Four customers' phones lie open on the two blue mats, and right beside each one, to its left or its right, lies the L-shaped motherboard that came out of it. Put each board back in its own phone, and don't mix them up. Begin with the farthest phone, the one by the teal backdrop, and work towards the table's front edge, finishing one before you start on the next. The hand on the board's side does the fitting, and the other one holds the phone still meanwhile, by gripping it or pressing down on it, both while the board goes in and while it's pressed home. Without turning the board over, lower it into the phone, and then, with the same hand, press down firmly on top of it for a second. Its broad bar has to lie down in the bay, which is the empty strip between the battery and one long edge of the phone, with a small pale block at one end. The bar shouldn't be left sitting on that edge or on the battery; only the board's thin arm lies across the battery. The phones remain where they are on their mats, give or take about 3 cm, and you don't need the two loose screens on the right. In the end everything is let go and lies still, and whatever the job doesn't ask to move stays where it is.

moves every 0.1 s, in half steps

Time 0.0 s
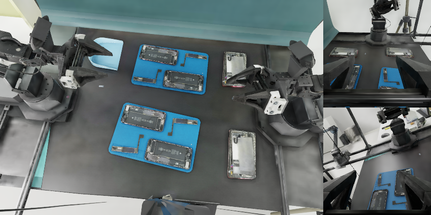C567 R550624317400504498500540592065 L468624335600504491491499400065

R499508514505506494475 L503508512502496504460
R496518528511510487475 L506514522503492506460
R493532561522520472486 L516534551505480514460
R489542585531526461500 L522550572506474522468
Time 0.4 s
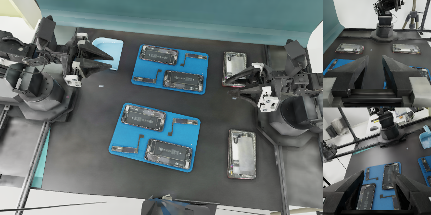C567 R550629323402517507512531594041 L469628340600509498498502400012

R485556610536528451500 L528566594506468526480
R485566624538528447500 L531572604508464527500
R483574630531522443500 L533576610506466526500
R483578634523518444500 L535576609502466524500
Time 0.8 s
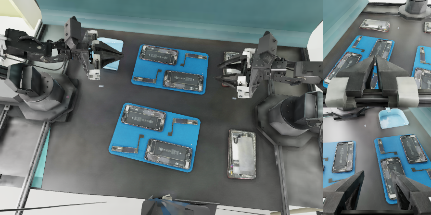C567 R548644344416546529532500595041 L474644357594528519517508402000

R483578630512514447500 L538574613500468522500
R487546587499508470500 L526540572501480512500
R485544588496508472500 L526542574499480512500
R480556600493504468500 L533552585497480514500
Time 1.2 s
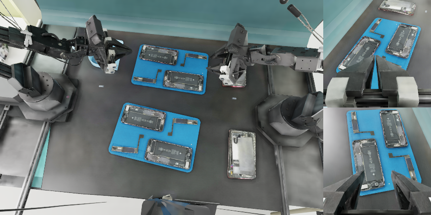C567 R546657362433566533534487593041 L479657372586540531530510405000

R481572626493500462500 L535570609494474519500
R483576632487496467500 L536572615490472519500
R481578628483492471500 L538572611487474517500
R482572614478488482500 L535570599485476515500
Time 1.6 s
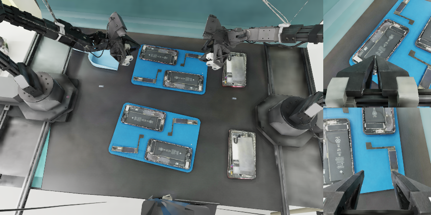C567 R544674383449582524526488596041 L484673390574555540542509410000

R483568602477482488500 L530568590483478513500
R484552572480484496500 L521554562483482510500
R488544547482488502500 L516544541484486505500
R486520523490494503500 L512524523492492501500
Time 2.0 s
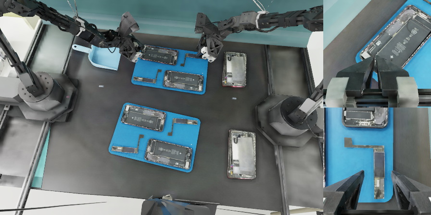C567 R543687394452587508517500599041 L487686400564565540551503414000

R487506513494500504500 L511510513
R489490509 L509492511
R491482507 L509482511503498494500
R489478507504500504500 L511476509503498494500
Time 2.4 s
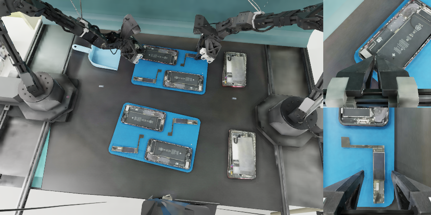C567 R543690395452588506517503599041 L487689400563567539551502414000

R491476507504500504500 L509478509501498494500
R491476509504500504500 L509478507503498494500
R489476507503500506500 L509478507503498494500
R491476507503500506500 L509478507504498496500
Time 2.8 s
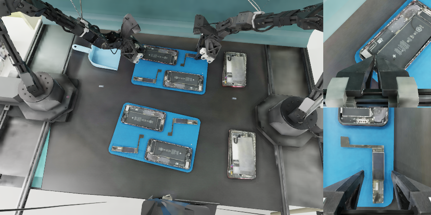C567 R543690395453588506516502599041 L487689401563566540552502415000

R491476507504500506500 L508480505
R491476507504500504500 L508478505
R491476507 L511476507503500494500
R491476507504500506500 L510476505503500494500
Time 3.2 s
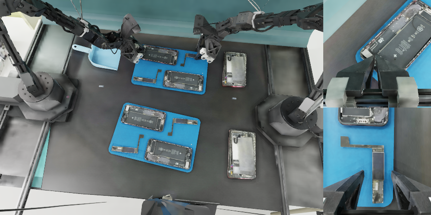C567 R543690395453588506516502599041 L487689401563567540552502415000

R491476507503502506500 L510478505503500494500
R493476507503502506500 L510476505503500494500
R493476507 L510476505503500494500
R493476507 L508478505501500494500
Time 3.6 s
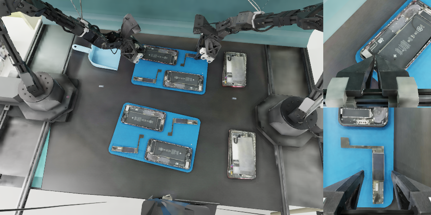C567 R543690395452588506516502599041 L487689401563566540552502415000

R490478505 L508478505501500494500
R490478505 L509478507
R492478505 L509478507
R493478507 L509478507504498496500
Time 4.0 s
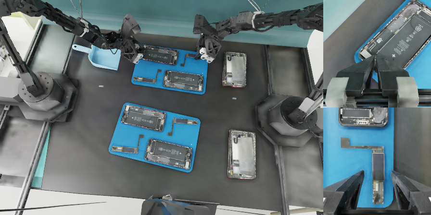C567 R543690395452588506517502599041 L487689400563567540552502414000

R492478505 L507478507504498496500
R492478505 L507478507503498494500
R492478505 L508478505503500494500
R493478507 L510476505503500494500
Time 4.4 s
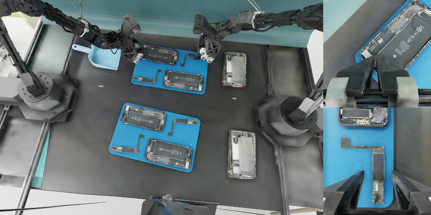C567 R543690395452588506517502599041 L487689401563566540552502415000

R492478505 L508478503
R492478505 L508478505
R486476505504498504500 L506476503
R480480506506498505500 L504478506
R476482506506498505500 L500480504
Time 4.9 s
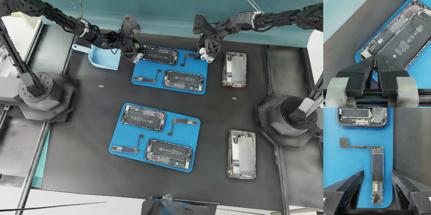C567 R543691395452588506517502599041 L487689401563566540552502414000

R470484505506498505500 L498480504
R474482502504498506500 L498482504
R480484504504498506500 L498486504
R484484505504500506500 L498488504
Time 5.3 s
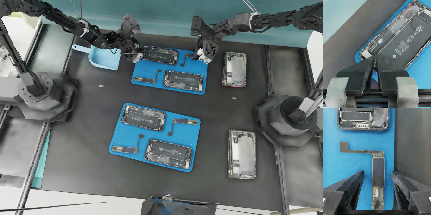C567 R541692395452587507516501599041 L487689401564565540552502414000

R486484505504500506500 L500490504
R486484503504498506500 L498492504
R486486503504498506500 L498496502
R488488503 L500494504
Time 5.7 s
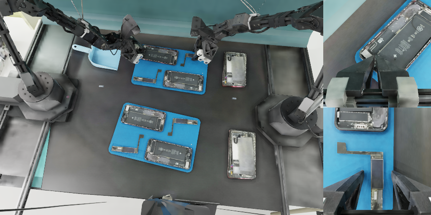C567 R540693396451587508516500599041 L487690401564565540552502414000

R490488501 L498494504
R490486499 L498490504
R492488499 L498492504
R492490499 L498494502
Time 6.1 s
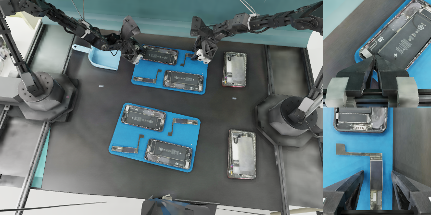C567 R540693396451587508516500599041 L487691401564565540552502414000

R492492499 L500494502
R494490497 L500494502
R492488499 L498496502
R494490499 L498496500
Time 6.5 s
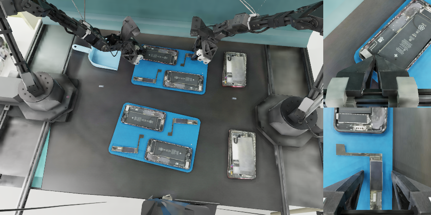C567 R540693396450586508516500599041 L487691401565564541552502414000

R494488499 L498496500
R494490499 L498496500
R494490499 L496498500
R494490499 L496496500
R494490499 L496496500
R494490497 L496494500
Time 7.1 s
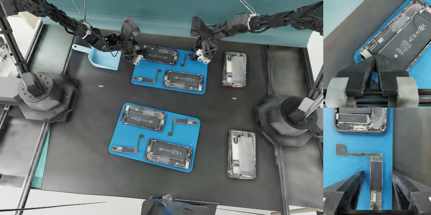C567 R540693396450586508516500599041 L487691401565564541552502414000

R492486499502500502468 L496494500
R492484499502500502468 L496494500
R500500500500500500500 L496494500
R500500500500500500511 L500500500
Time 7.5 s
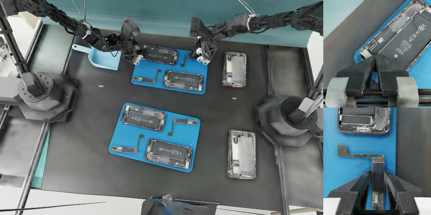C567 R539693395450586507516500599018 L487691401565564541552502414000

R500498498500500500511
R500494498500500500509
R501494494
R501492494
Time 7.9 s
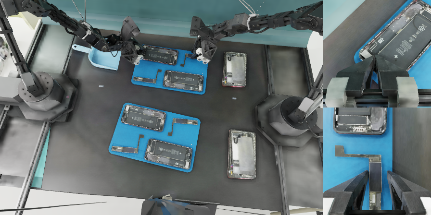C567 R539693396450586509517500599028 L487691401565564541552502415000

R499494492
R499492492
R499492492500498500481
R497488494500498500481
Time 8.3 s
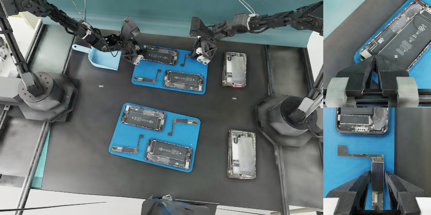C567 R539693396451587508516500599019 L487691401565564541552502415000

R500490498500500502489
R500490498500500502492
R500480498500500502492
R500470498502498502492
R492454501
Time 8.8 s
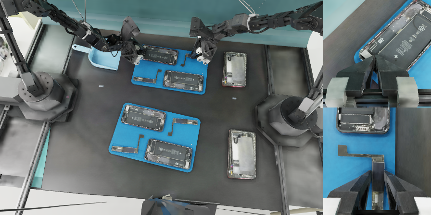C567 R540693395452587507516501599018 L487691401565564541552502415000

R480440504502500502490
R447426513506502503490
R413416519508502505490
R389428520511500507490
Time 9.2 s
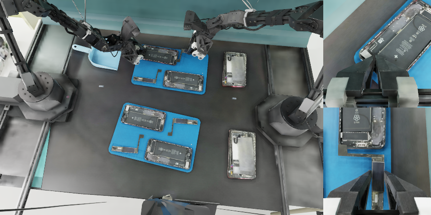C567 R532686397453588508519501598018 L487691401565564541552502415000

R381450518508498505490
R381468518508500503490
R381474520508500503490
R385478520508500505490
